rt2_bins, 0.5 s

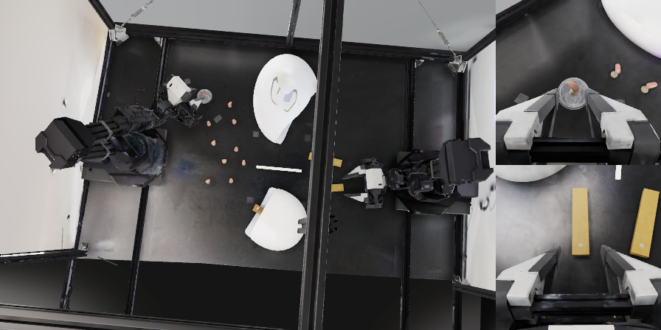R -37 -216 30, -12 78 -61, 99 16 1, 48. L 201 277 83, 57 -52 -64, -67 -74 1, 29. Camera -212 64 1488, 15 2 -99, 10 -100 -1

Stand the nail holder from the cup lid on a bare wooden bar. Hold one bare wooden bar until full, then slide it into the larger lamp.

0 128 130 117 127 128 129 86 135 121 120 128 127 128 143
